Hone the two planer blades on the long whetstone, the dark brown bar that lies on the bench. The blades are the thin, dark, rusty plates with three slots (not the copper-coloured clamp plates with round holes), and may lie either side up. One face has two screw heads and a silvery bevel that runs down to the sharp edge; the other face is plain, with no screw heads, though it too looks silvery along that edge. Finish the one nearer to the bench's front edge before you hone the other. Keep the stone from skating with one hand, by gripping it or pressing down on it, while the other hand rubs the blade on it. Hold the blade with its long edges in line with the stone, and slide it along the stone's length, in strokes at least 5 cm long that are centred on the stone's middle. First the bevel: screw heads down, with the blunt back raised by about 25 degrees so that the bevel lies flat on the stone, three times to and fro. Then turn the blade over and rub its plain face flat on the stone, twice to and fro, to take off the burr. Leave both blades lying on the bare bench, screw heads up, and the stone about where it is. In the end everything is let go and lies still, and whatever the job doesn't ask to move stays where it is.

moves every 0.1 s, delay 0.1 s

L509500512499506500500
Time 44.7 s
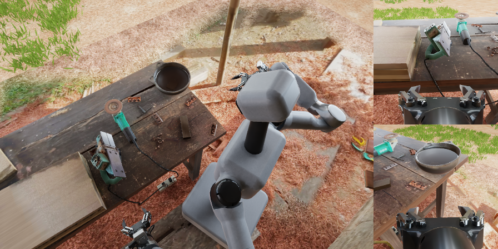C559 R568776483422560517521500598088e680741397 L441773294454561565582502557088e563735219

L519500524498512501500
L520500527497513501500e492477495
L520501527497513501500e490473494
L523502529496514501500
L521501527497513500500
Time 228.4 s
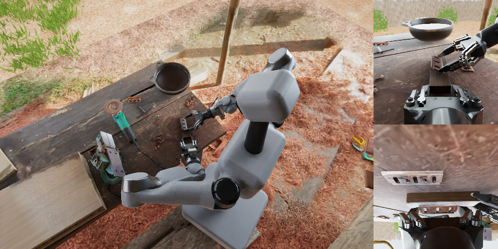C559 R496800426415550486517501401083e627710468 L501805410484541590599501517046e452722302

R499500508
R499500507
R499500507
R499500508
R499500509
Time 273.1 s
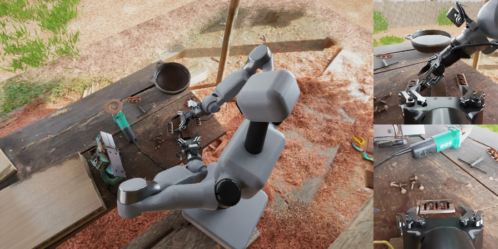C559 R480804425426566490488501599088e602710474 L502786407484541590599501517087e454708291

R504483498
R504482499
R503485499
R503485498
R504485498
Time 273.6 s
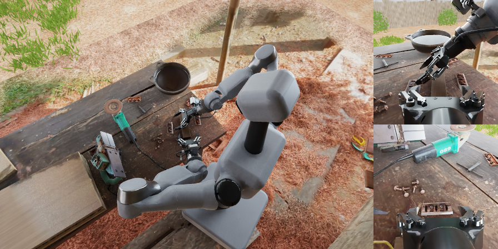C559 R482798425426567490488501599088e608709473 L502786407484541590599501517087e454708291

R504483499
R505483499
R505483498
R505482498
R504485498
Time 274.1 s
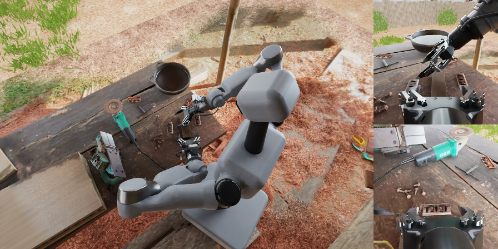C559 R485792425426567490488501599088e613708472 L502786407484541590599501517087e454708291

R501491499
R500496498
R499498499
R499498499
R499497499
R499497499
R499498499
R499498499
R499498499
R499498499
R499498499
R499498499
R500498499
hold
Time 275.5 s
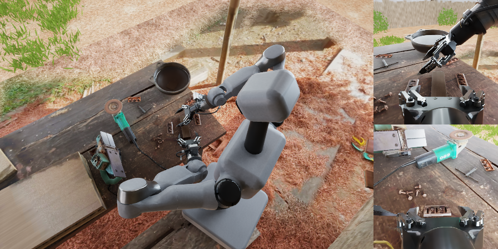C559 R485789425426566490487501599088e616708471 L502786407484541590599501517087e454708291

hold
hold
hold
hold
hold
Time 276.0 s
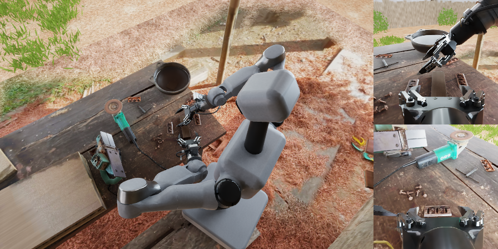C559 R485789424426566490487501599088e616708471 L502786407484541590599501517087e454708291

hold
hold
hold
hold
hold
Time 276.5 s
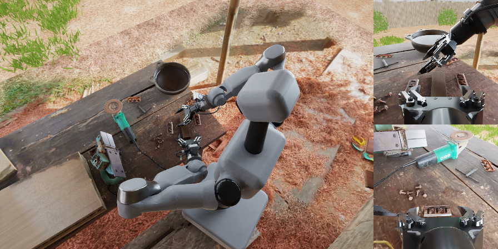C559 R485789425426566490487501599088e616708471 L502786407484541590599501517087e454708291

hold
hold
hold
hold
hold
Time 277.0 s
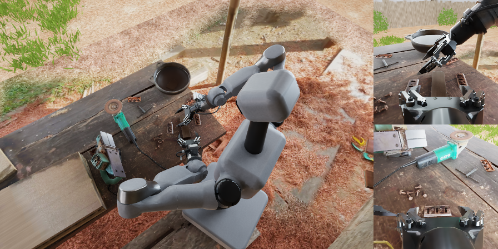C559 R485789425426566490487501599088e616708471 L502786407484541590599501517087e454708291

done
